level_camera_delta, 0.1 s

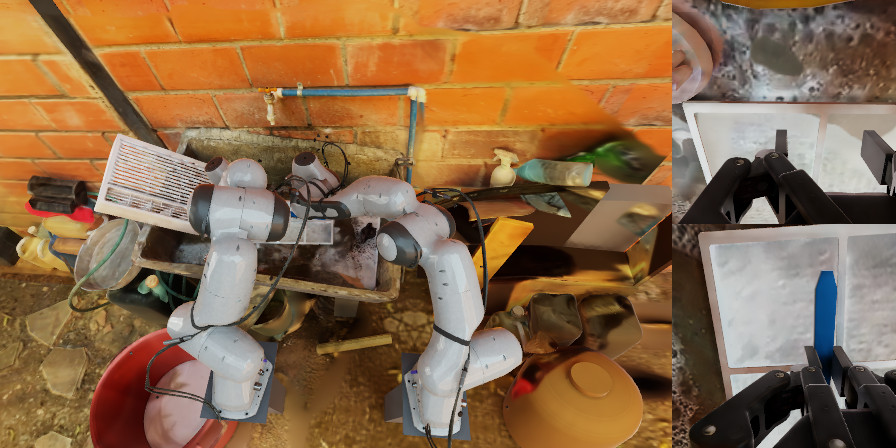R -78 1214 757, 0 100 0, -7 0 -100, 17. L -275 1225 745, 28 96 -1, 1 0 100, 62. Camera 1240, 2 86 51, 100 -2 0

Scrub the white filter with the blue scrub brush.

R525466506500501500484 L496502499500499502501
